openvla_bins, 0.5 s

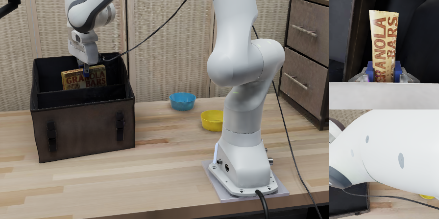R -299 -138 1390, 1 92 40, -55 -33 77, 27. Camera 639, 0 -92 -40

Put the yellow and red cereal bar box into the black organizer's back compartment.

128 121 125 128 129 129 254
